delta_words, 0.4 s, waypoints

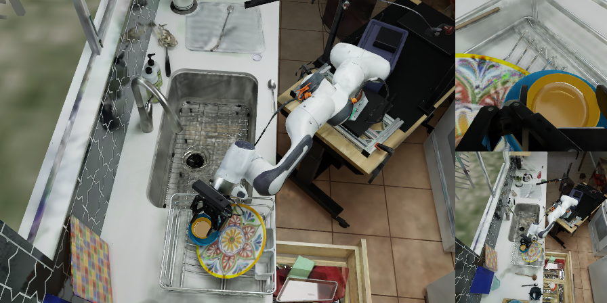R -84 1361 501, -45 66 -60, -75 8 65, 74. Camera 1464, 1 86 52, 100 -1 0

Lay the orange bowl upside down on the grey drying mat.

R right 40 up 74 away 71 tipaway 4 ccw 2 tipright 2 close 40
